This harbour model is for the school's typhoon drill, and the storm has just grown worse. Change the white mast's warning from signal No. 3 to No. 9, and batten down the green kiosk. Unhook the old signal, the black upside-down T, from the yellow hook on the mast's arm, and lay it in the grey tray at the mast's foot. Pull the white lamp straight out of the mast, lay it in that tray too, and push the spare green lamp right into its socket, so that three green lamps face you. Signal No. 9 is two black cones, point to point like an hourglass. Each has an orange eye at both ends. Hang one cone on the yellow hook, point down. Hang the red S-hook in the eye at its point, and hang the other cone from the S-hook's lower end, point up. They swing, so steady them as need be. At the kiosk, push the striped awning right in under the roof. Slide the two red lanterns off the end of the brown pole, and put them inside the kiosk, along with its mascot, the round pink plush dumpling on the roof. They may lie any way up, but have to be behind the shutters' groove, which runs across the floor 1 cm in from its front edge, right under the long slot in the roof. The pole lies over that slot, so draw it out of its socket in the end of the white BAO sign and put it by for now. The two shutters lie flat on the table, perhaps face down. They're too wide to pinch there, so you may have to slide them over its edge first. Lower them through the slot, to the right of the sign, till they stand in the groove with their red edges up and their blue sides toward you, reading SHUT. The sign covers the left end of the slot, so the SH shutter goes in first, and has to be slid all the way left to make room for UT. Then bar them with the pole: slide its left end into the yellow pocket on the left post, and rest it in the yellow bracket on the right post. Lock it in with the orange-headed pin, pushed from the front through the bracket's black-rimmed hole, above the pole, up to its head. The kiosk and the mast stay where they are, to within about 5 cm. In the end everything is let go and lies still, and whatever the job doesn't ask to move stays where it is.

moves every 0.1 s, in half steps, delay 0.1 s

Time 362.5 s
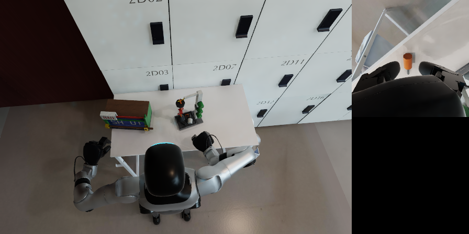C563 R530760348524591532421499562029e561699313 L414738339542562567527422556016e410707274

R510504501500502496505
R508504501500502498505
R510504501500502498505
R508502501500502498505
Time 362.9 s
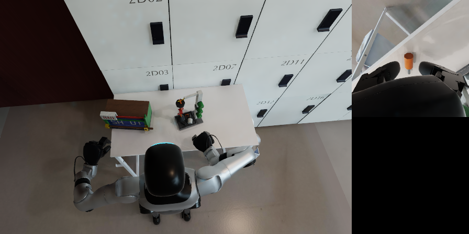C563 R531760348525591532421500562029e561700313 L414738339542562567527422556016e410707274

R504500500500502498505
R502500500500500500505
R502500500500500500505
R500500500500500500505
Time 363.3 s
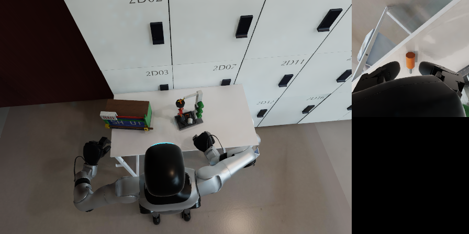C563 R531760348526591532422500562029e561700313 L414738339542562567527422556016e410707274

R500500500500500500505
R500500500500500500505
R500500500500500500505
R500500500500500500505
R502512504500500500505
R503522506502500500505
R505526508502500500505
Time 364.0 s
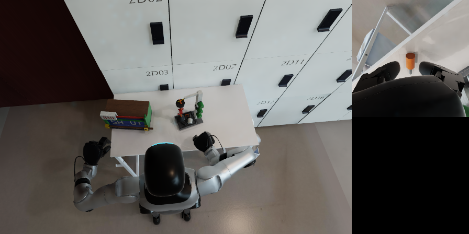C563 R532762349526591532422500562029e561700313 L414738339542562567527422556016e410707274

R505514506502502500505
R503510506500502500505
R503512506500500500505
R503516506500500500505
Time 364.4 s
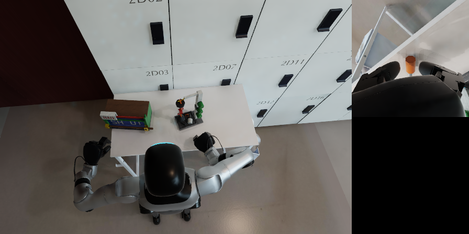C563 R532765350526591533422500562029e560703313 L414738339542562567527422556016e410707274

R505516506500500500505
R503516506500500500505
R503510506500500500505
R502506504500500500468
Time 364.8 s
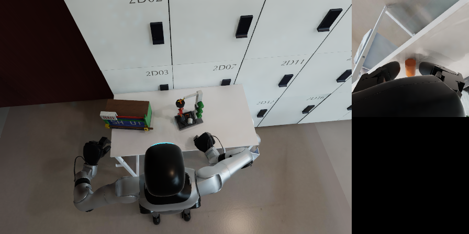C563 R533767351526591533422500562029e560704313 L414738339542562567527422556016e410707274

R502502502500500502468
R500500500500500502480
R500500500498500500489
R500500498498502500489
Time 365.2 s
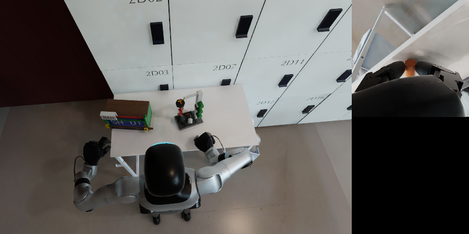C563 R533767351526591533422499562015e560704313 L414738339542562567527422556016e410707274

R502500498498502500489
hold
hold
hold
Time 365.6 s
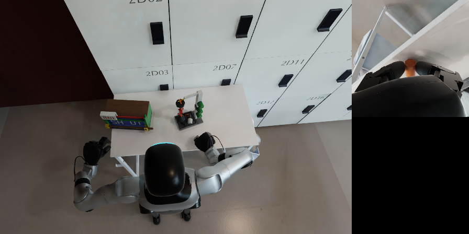C563 R533767351526591532422500563015e560703313 L414738339542562567527422556016e410707274

hold
R494482502500496502490
R490462505500492504490
R459444505501482512490
R430438500502472520490
R414452495502472522490
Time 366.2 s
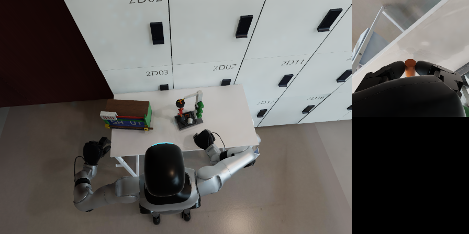C563 R528759352518592534418495556015e561699314 L414738339542562567527422556016e410707274

R414466493504476520490
R418472493506480521490
R420472499510482519490
R418476501510484519490
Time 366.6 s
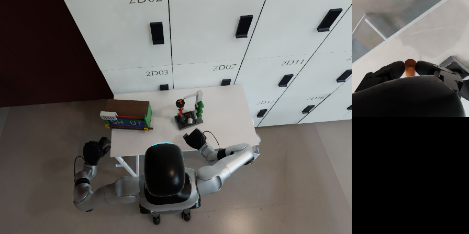C563 R514755350503593536412485546015e559699317 L414738339542562567527422556016e410707274

R418478501511484517490
R418480501511486517490
R418482499512488519490
R422484502513490517490e465540513
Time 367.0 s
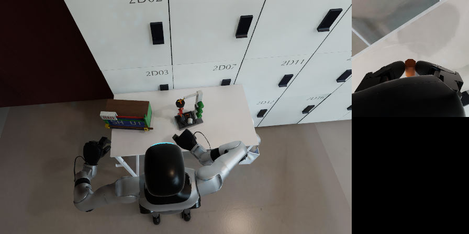C563 R499753349489591539411474537015e553704320 L414738339542562567527422556016e410707274

R424486502513490517490
R420486501514488519490
R420486499512490519490
R422488498512490519490
